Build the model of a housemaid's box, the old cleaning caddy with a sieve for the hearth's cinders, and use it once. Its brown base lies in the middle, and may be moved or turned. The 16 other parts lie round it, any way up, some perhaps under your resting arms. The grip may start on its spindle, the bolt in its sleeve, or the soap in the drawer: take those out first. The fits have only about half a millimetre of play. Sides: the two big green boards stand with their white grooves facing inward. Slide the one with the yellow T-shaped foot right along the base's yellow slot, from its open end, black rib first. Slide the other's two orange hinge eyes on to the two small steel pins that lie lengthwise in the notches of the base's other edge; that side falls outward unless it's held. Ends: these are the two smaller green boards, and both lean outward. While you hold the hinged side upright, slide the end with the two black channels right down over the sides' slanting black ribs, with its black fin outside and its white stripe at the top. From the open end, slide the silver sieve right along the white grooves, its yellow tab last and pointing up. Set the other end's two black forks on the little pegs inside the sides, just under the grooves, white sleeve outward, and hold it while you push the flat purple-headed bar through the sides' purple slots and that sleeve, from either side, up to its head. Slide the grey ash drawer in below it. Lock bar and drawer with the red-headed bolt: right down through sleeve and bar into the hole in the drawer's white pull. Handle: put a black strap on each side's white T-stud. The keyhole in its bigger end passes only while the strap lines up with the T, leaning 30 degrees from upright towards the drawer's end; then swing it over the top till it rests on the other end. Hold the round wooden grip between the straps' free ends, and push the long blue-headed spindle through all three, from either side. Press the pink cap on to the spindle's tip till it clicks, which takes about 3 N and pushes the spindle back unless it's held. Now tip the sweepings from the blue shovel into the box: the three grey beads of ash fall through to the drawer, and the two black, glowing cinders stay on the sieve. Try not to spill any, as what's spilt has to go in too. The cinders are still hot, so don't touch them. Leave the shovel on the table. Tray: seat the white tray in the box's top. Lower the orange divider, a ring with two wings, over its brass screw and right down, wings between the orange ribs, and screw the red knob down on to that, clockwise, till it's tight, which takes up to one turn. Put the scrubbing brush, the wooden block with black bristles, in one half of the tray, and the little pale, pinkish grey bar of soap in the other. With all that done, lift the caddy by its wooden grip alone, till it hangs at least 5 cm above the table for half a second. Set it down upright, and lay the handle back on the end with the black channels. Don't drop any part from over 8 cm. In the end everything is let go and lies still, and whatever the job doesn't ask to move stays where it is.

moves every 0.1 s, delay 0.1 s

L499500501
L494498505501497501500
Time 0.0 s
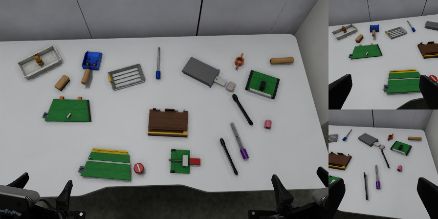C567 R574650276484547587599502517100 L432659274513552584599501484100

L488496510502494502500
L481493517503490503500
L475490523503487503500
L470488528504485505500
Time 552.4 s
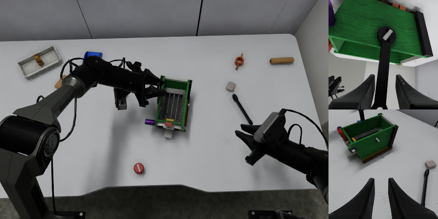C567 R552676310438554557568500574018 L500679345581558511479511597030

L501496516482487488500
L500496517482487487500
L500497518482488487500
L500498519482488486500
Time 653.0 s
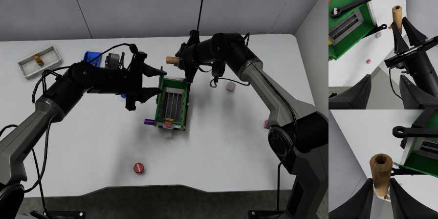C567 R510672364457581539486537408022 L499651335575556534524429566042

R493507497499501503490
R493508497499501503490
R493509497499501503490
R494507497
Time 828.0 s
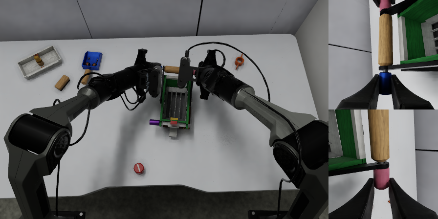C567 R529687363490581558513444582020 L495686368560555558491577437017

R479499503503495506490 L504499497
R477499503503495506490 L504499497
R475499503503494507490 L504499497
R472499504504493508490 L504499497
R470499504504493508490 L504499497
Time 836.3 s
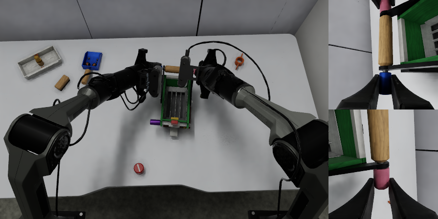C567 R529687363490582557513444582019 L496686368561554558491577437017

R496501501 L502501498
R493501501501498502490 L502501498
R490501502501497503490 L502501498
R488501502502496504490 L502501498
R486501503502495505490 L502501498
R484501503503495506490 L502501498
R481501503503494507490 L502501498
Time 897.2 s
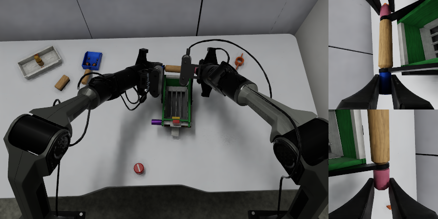C567 R529687365486582556511445583020 L496685368562553558491578437016

R486500501502498503490
R484499501502497503490
R482499501503497504490
R479499502503496504490
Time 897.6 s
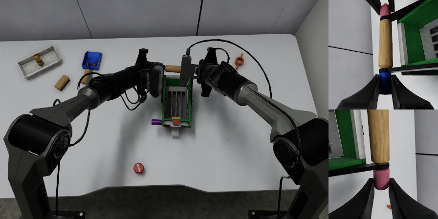C567 R529687365486582556511445583020 L497685368562553558491578437016

R477499502503496505490
R475498502504495505490
R472498502504495505490
R470498502504494506490
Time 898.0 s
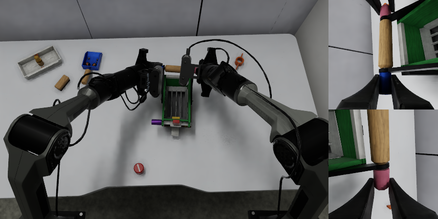C567 R529687365486582556511445583020 L496685368562553558491578437016

R468497502505494506490
R468497502505494506490
R468497502504494506490
R469498502504494507490
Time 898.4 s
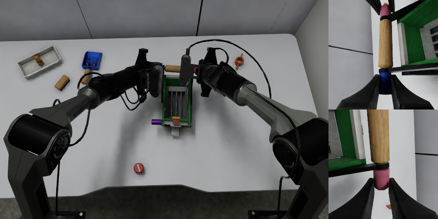C567 R529687365486582556511445583020 L496685368562553558492577437016

R469497502504493506490
R469497502504493506490
R469497502504494507490
R469497502504494507490
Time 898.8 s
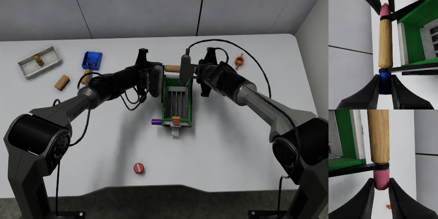C567 R529687365486582556511445583020 L496685368562553558492577437016

R469497502504494507490
R469498502505494507490
R469497502505494507490
R469497502504494507490
R469497502504494507490
R469498502505494506490
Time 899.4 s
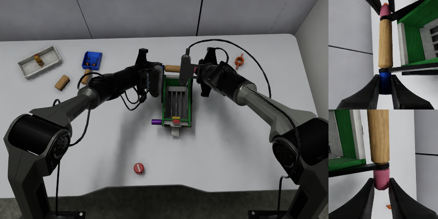C567 R529687365486582556511445583020 L496685368562553558492577437016

R500500500500500500490
hold
R497500500
R497500500
R497501500
R494500501
R491500501501498502490
R489500501502497503490
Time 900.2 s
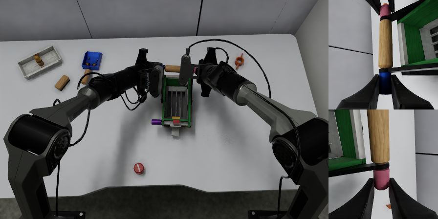C567 R529687365487582556511445583020 L496685368562553558492577437016

R486500501502496503490
R484500501502496504490
R481500501503495505490
R479499502503495505490
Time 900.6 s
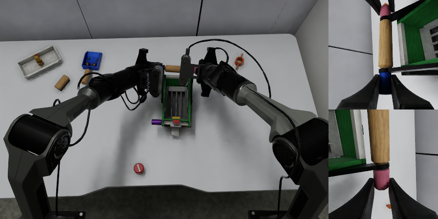C567 R529687365487582556510445583020 L496685368562553558492577437016

R477499502504495506490
R474499501504494506490
R472498502504494507490
R470498502505493507490
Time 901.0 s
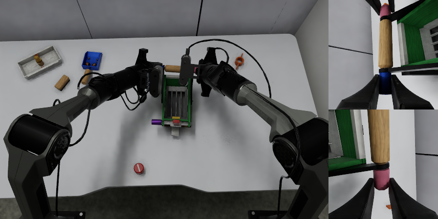C567 R529687365486582556510445583020 L496685368562553558492577437016

R467498502505493508490
R468498502505493508490
R468498502505493507490
R468498501505493507490
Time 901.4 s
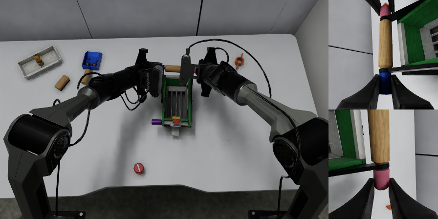C567 R529687365486582556510445583020 L496685368562553558492577437016

R468498501505493507490
R468497501505493507490
R468498501505493507490
R468498501505493507490
R468498501505493507490
R468498501505493507490
R468498501505493507490
R468498501505493507490
R468498501505493507490
R468498501505493507490
R500500500500500500490
hold
R497500500
R497500500
R496500500
R496501500500499501528 L500501500500500501520
R497501500500499501528 L500500500500500501520
R497501500500499501522 L499500501500500501515
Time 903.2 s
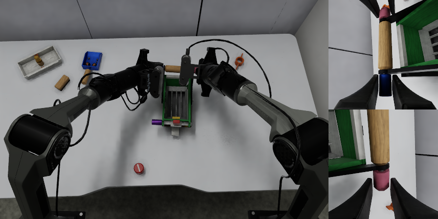C567 R529687365486582556510445583033 L498685366563553556489578439026

R497498500 L489501508498495500500
R496493496 L483498506497494499500
R497489494 L480495504497493498500
R498487492 L478494503497493498500
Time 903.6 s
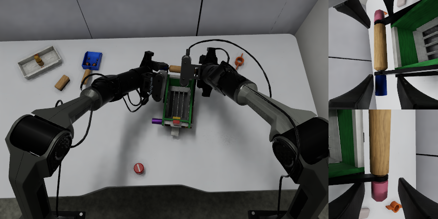C567 R529688365486582556509445583046 L500685364565554554484579440034

R498487492 L478493507498492498500
R499483489 L474489507498491498500
R500480487 L469486505498491498500
R503484489 L470488509498490499500
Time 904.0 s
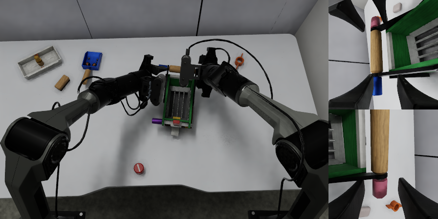C567 R528685363485581556509445583046 L500684360567554551484578440035

R504490492 L469492516498489500500
R504496495 L467497522498487501500
R504498496 L467499523498486501500
R504497496 L466498524498485501500
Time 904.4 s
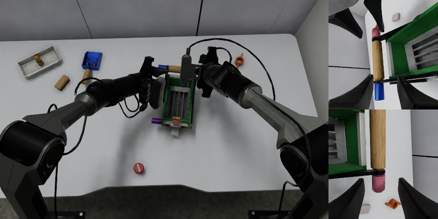C567 R528682362484581556510444583046 L501682357569553549483578440035

R504498496 L466498524499485501500
R504497496 L466498524499485501500
R504497496 L466498525499486501500
R504497496 L466498525498486501500
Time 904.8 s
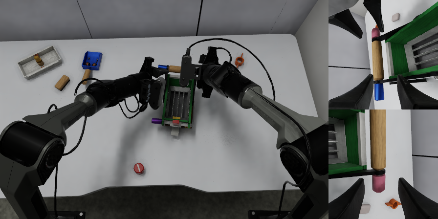C567 R528682362484581556510444583046 L501682357569553549483579441035

R504497496 L467498525498485501500
R504497496 L466498525498485501500
R503498497 L466498525498485501500
R502499498 L466498525498485501500
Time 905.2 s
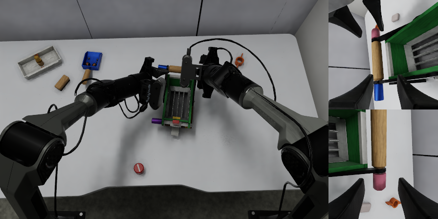C567 R529681361484581556510445583046 L501682356570553549482578441035

L466498525498485501500
R500500500 L500500500500500500500
hold
L497500502
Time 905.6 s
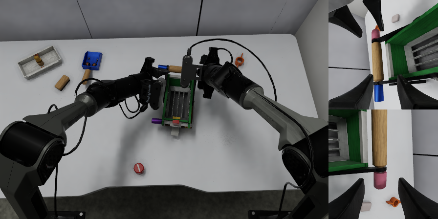C567 R529681361484581556510445583046 L503681355571552547482579441035

L487502510500495502500
L481504516499492502500
L480504516499492502500
L479504516499492502500
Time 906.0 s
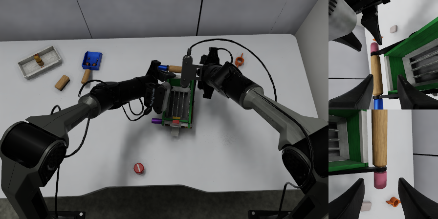C567 R529681361484582556510445583046 L506681352574551544480579443035

L476486519498489501510
L473468521496487500510
L465471526492481496505
L458480533491476492500
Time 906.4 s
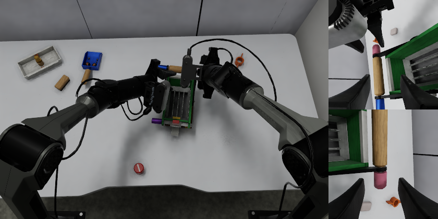C567 R529681361484582556510445583046 L506677351574551543481577440044

L451494537490473490500
L448502538489472490500
L446506535488471489500
L445507533488471489500
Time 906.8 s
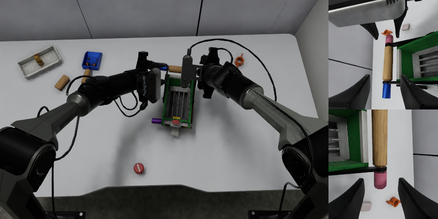C567 R529681361484582556510445583046 L499674356572548550499572431044

L444507531488471489500
L443507531489472490500
L442508529490472490500
L441508527490472490500
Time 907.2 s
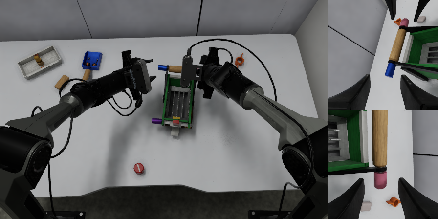C567 R529681361484582556510445583046 L490676361567545559523562425044

L440509525490472490500
L440509523489472489500
L439509521490472489500
L438510519490472489500
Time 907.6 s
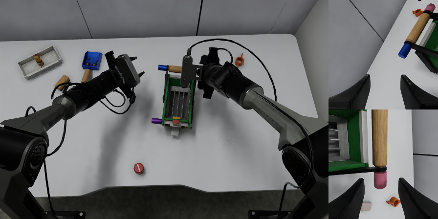C567 R529681361484582556510445583046 L477679366557544569549549428044

L437510517490472489500
L437510516491472489500
L437511513491473489500
L436511511491473489500
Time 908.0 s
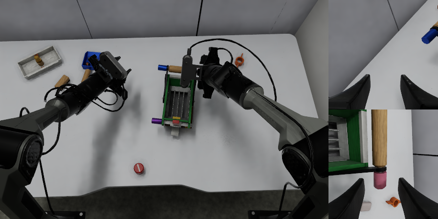C567 R529681361484582556510445583046 L466681368548543576567538436044

L436512508491473489500
L435513506491472489500
L435514503491472489500
L435514502491472489500
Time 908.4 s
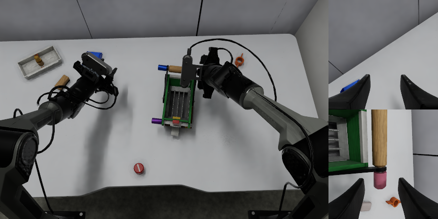C567 R529681361484582556510445583046 L453685369535544583583525451044

L436514499492473489500
L436514496492473489500
L437517493492473489500
L440517492492474490500
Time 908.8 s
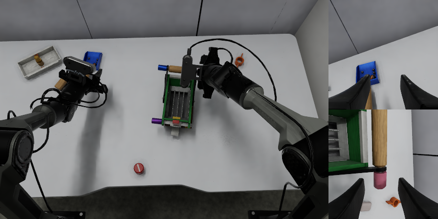C567 R529681361484582556510445583046 L440688369521546586595513470044

L450513493494479492500
L461518495495484495500
L469521496496488496500
L473524496495490497500
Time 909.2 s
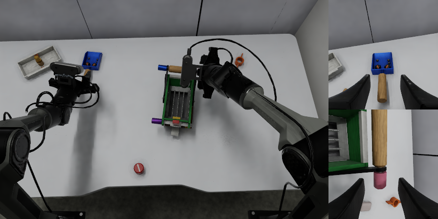C567 R529681361484582556510445583046 L431691367510547588599506485044

L474525496495491498500
L475522496495492498500
L475519496496492498500
L475518496495492498500
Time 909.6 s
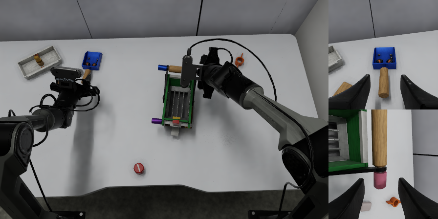C567 R529681361484582556510445583046 L430696367509547588599504488044

L476517497495493498500
L476517497495492499500
L476516496495492498500
L477513497496493499500
